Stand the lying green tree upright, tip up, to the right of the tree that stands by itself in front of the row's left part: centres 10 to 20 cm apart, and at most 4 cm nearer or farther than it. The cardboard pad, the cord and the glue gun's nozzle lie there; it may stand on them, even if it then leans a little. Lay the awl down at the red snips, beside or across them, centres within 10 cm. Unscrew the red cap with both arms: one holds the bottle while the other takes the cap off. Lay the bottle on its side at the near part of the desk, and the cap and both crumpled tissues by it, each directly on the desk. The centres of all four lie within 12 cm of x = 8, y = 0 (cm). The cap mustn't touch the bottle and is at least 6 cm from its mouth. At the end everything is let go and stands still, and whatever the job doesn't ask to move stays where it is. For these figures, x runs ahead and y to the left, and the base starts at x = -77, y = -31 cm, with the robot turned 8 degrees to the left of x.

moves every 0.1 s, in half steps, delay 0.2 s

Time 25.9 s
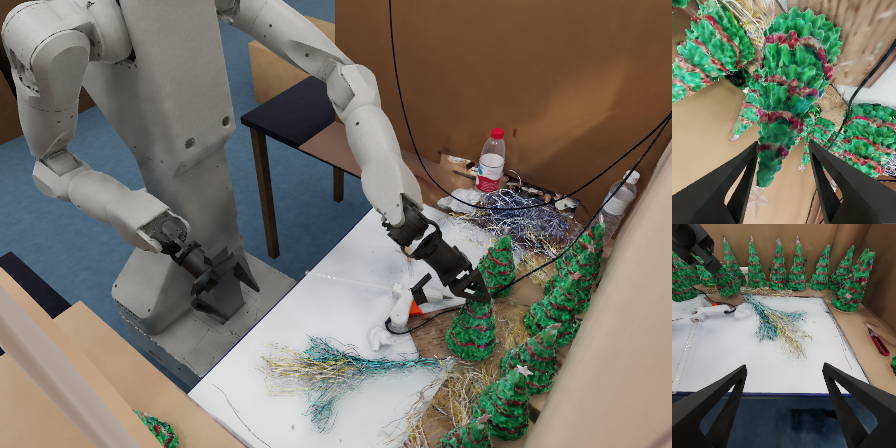C543 R450702407575539447442500418090e325688504 L574694406574560468499547588059e506649527 E500538

L504514512503498500490
L502514513503498500490
L504514512503498500490
L504512512503498500490
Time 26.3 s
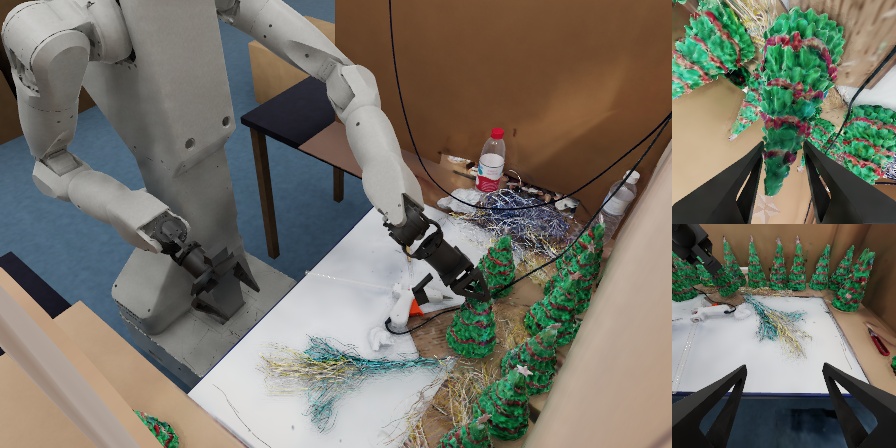C543 R450702407575539447442500418090e325688504 L575694406574560468499548588045e506649528 E500538

L501512509501498502495
L501510509501498502495
L500510507503500500495
L499510506503500500505
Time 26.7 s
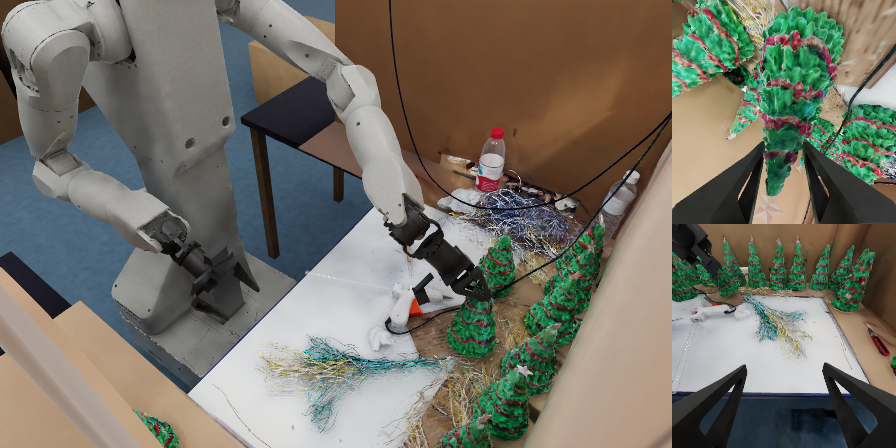C543 R450702407575539447442500418090e325688504 L575694407574560469499548588045e506649528 E500538

L498510504
L497508502
L497508502
L497508502
L497508502
L497508502
L497508502
L497508502
L497508502
L497506502
L497506502
L497506502
L498506501
L498506501
L497506502
L498506501
L498506501
L498498504504498499500
L497492507509496499500
L497482512516492496500
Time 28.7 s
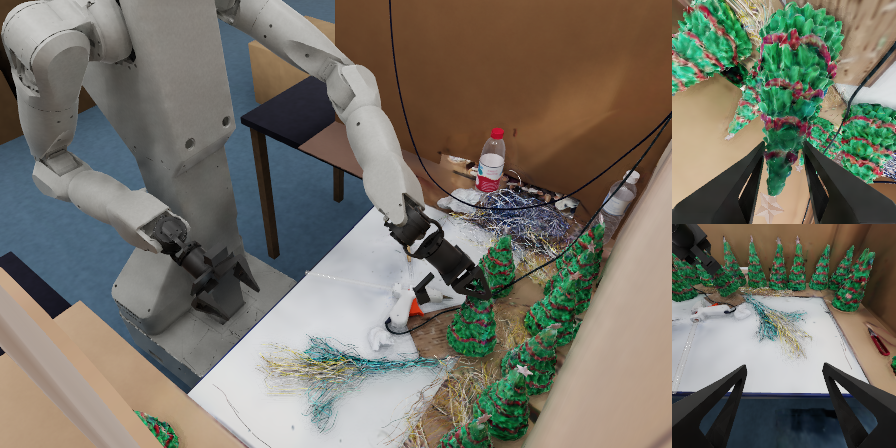C543 R450702407575539447442500418090e325688504 L576694407575559470499547588044e507649528 E500538

L494474509521492492500
L494470505525492490505
L493466497523492488500
L494466495522492489500
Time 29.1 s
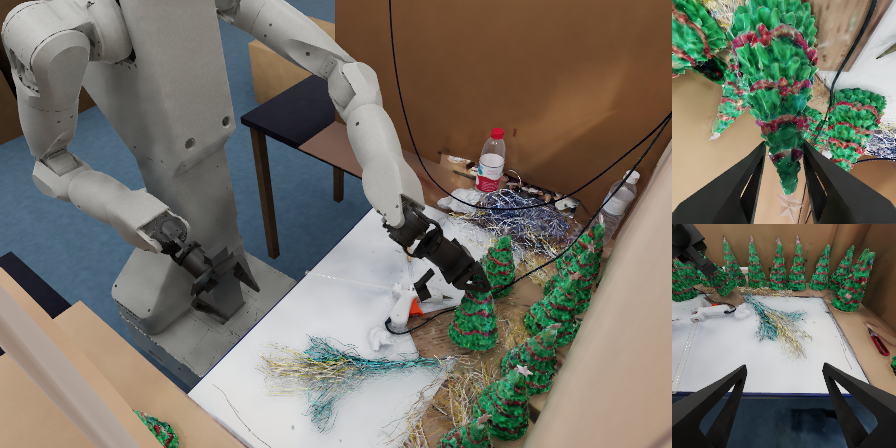C543 R450702407575539447442500418090e325688504 L576694414579560486493532595042e507647525 E500538

L498466497520492490500
L502480499511496492500
L509494499501500494500
L509502496
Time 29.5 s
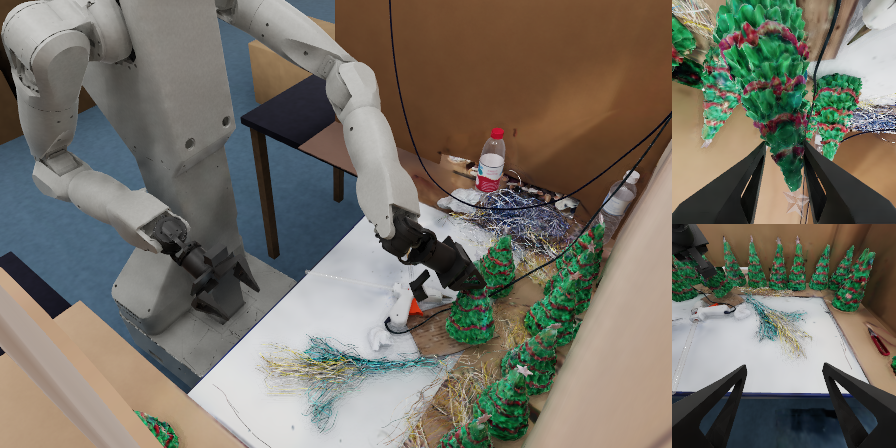C543 R450702407575539447442500418090e325688504 L574693416582558500488517598042e506644521 E500538

L506510495
L503508493
L499506491
L496506491
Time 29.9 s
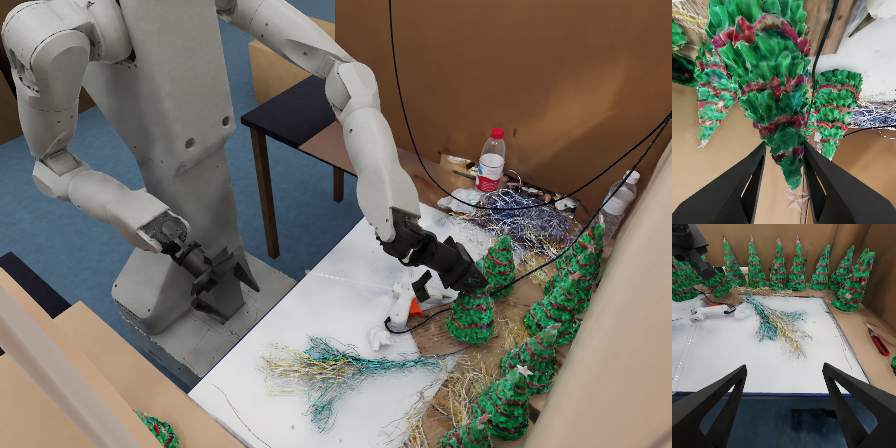C543 R450702407575539447442500418090e325688504 L576693416583556500489517598042e506644520 E500538

L496506491
L496504491
L493504490
L494504492
L494504492
L496504491
L494504492
L493504490
L496504491
L496504491
L495504489498502501514
L493504487498502501511
L490500473500506503516
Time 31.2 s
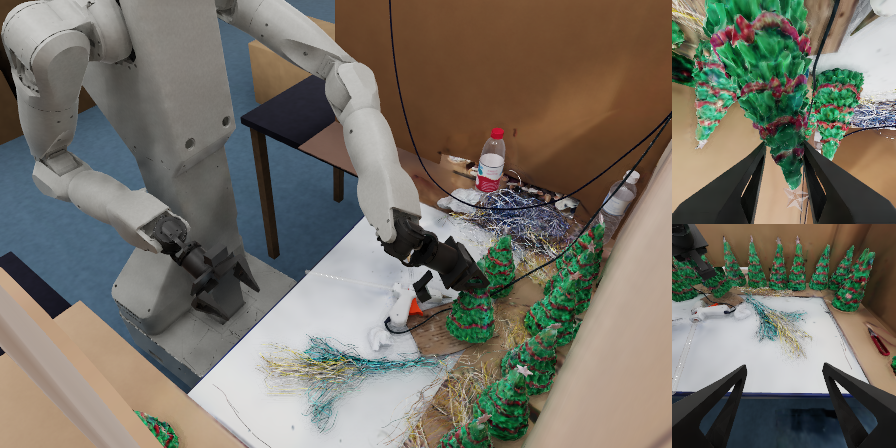C543 R450702407575539447442500418090e325688504 L576694417583556501488517598045e505644520 E500538

L493486456504510505509
L490482445506512508514
L488474439505512506510
L488470439504512505515
